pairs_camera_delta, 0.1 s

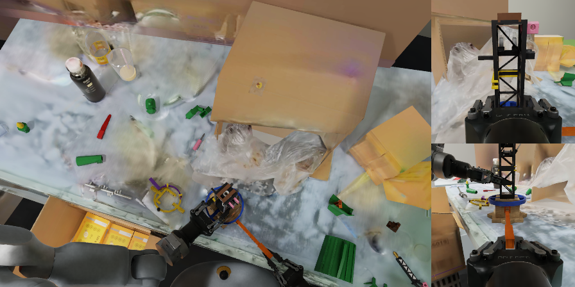R 161 345 1065, -66 -58 48, 73 -63 25, 16. L 31 178 1041, 71 -53 47, 68 69 -25, 46. Camera 1158, 0 -34 -94

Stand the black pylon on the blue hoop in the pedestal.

R: position x=+0 y=+0 z=+0 rotation rx=+0.0 ry=+0.0 rz=-0.1 grip=-16 | L: position x=+1 y=+1 z=+1 grip=+15
